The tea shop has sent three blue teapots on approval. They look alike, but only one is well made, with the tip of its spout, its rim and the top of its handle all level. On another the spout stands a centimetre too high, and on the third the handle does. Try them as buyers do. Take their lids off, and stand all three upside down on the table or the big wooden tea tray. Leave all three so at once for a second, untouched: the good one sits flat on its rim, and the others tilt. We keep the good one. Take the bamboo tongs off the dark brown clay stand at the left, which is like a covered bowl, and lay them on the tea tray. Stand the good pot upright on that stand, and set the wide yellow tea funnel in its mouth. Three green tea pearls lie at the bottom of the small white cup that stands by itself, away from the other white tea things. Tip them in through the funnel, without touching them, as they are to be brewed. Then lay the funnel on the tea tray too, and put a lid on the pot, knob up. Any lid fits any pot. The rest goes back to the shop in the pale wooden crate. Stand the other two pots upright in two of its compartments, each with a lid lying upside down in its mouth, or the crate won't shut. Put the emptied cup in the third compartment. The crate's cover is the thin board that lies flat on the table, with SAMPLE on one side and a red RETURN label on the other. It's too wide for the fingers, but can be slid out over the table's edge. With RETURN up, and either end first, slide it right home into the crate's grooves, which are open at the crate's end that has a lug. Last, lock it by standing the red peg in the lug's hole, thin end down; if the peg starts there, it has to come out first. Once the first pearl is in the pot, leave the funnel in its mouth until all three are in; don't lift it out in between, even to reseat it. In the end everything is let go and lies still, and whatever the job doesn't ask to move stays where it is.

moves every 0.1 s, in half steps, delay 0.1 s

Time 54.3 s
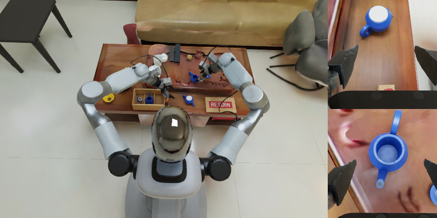C562 R561774459459587527554499584085e607682353 L520769419570571492496492400073e410684361

R488524507
R494514504
R494512504
R494512506
R492514504
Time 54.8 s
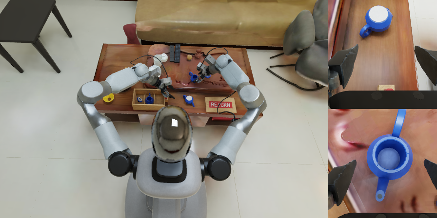C562 R559779460459587527554499584085e605685355 L520769419570571492496492400073e410684361

R494510504e490496504
R496510502e490496504
R500510504
R498508504
R496508502
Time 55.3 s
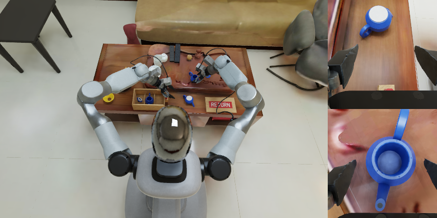C562 R558781461459587527554499584085e604685357 L520769419570571492496492400073e410684361

R498506500500500500465
R500502500500500500465
R500502500500500500473
R500502500500500500489
R500502500500500500489
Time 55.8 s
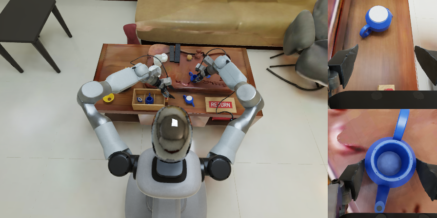C562 R557782461459587527554499584062e603685357 L520769419570571492496492400073e410684361

R500502500500500500489
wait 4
R498476498500502504490 L494492496512500493511
R498448496498502506490 L490484492521500487511
R485432485495506518490 L487480485523502485509
R475434475491510530490 L491480480525502485500
R472452459490512535490 L489480482525500485500
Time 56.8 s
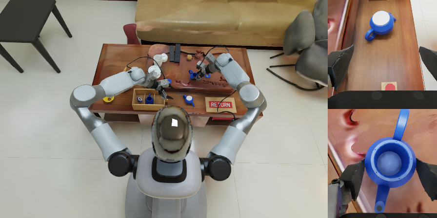C562 R555773459451583526556507582062e606683354 L518766419576565502496508400084e401685355

R466456456490512535490 L489482480523502485500
R460458452488510537490 L489482480523502485500
R460460452488510537490 L487484483523500485500
R462468450490512535490e538500462 L487484481523500487500
R459472446488510535490e536500462 L487486481523500487500
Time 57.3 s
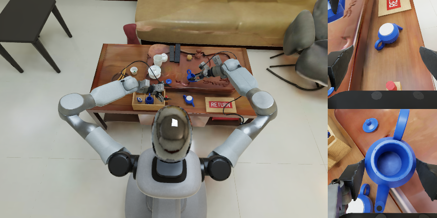C562 R546763448430567525559534574062e618686345 L514760416584552516499531405084e389689345

R459472444488508533490 L489484480525500485500
R462472448490510535490 L487486483523500485500
R457474444488510535490 L489486482523502485500
R457476442488510535490 L489484484523500485500
R455472444490510537490 L487486485523500485500
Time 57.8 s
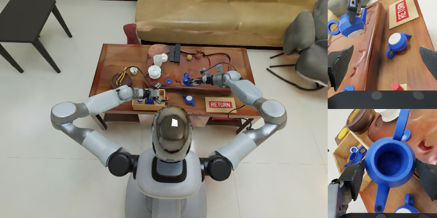C562 R535755435414543528550560562062e628690334 L511754412591533527505555417084e381695336

R457476444488510537490 L489484482523500487500
R455478442488508535490e524522467 L489484486523500487500
R455476442488508535490 L491480484523500485500
R459480446490508533490 L491484488521500485500e487532483
R466486452491508526490 L496484490517500487500e489528486
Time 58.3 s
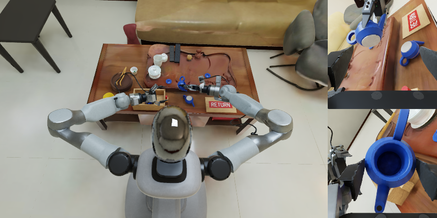C562 R526750424408520533536578552062e634695327 L508749409593516532512570429084e377700331

R472484461491506522490 L498486494514498491500
R483488477495502514490 L500490496508500496500
R487490483498502510490 L504494496506500496500
R487486483499504512490 L504492502510500496500
R485488479497502512490 L506494500508500496500
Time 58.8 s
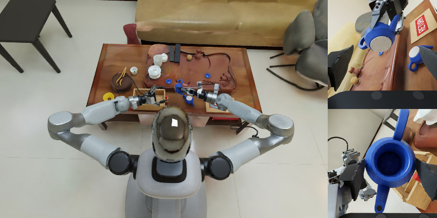C562 R521748417408508537526585546062e637699323 L508746408594506533517576437084e376704329

R487490483496502510490 L504494502506500496500
R491488488498502508490 L502498500506500496500
R492490490498502506490 L502498502e498516498
R494492490498502506490 L502498502504500498500e498516498
R494492490498500506490 L500496504
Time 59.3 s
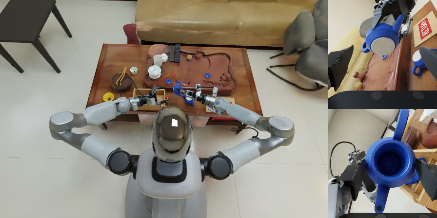C562 R519746414408503539521588543062e638701322 L509745407594501533520578441084e376706330

R494492490498500506490 L498498504504500498500
R494490492498502506490 L500496502
R496492494
R500494498
R500494500
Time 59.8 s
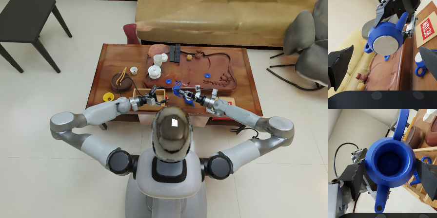C562 R518746412408500540518589542062e638701322 L509745408594500533520579442084e376707331

R500494500
R500494500
R500494500
R500494500
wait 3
L520502509500496502500
L537504514
L532500502
L524500505
L523500511
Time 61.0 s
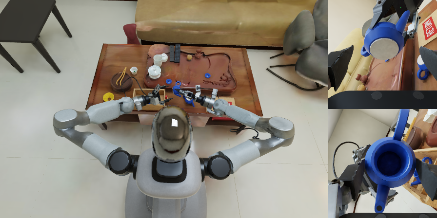C562 R518745412408500540518589542062e638701322 L515745410594500535521580443084e379707335

L524498509502500500500
L518500507
L510502504
L508500504
L508500506
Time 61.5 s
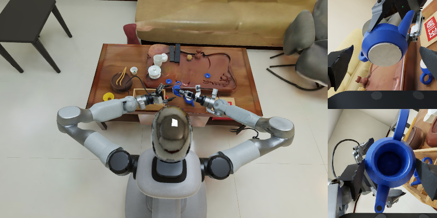C562 R518745412408500540518589542062e638701322 L519745411594500535521580444084e381707339

L510500506e502510504
L508500506e502510504
L510500504
L510500504
L506500502
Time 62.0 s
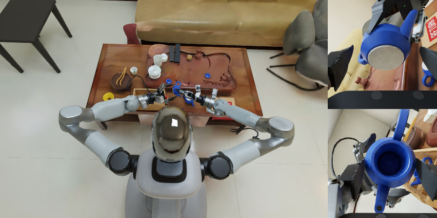C562 R518745412408500540518589542062e638701322 L522745412594500535521580444084e383708341

L500500502498498500465
L500500500498498500465
L502500496500500500473
L502500496500502500489
L500500496500502500489
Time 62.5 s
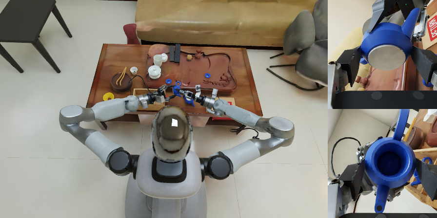C562 R518745412408500540518589542062e638701322 L522745413593500536521580444061e383709341

L500500496500502500489
hold
hold
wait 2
R500502500500500500524
R500502500500500500524
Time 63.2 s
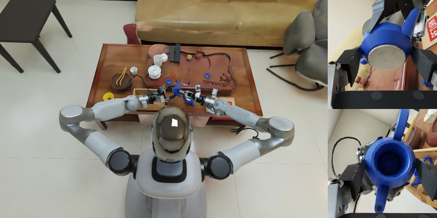C562 R518745412408500540518589542064e638701322 L522745413594500535521580444062e383709341

R502502502500500500520
R502504502500500500507
R502506502
R500506500
R500506500
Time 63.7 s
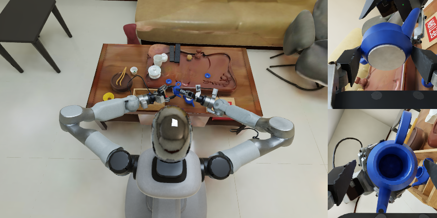C562 R518744412408499540517589542085e638701321 L522745412594500535521580443062e383708341

R500506500
R522508489
R543508480
R563506475
R565502471
R553502477
R551494476 L502492502505502514490
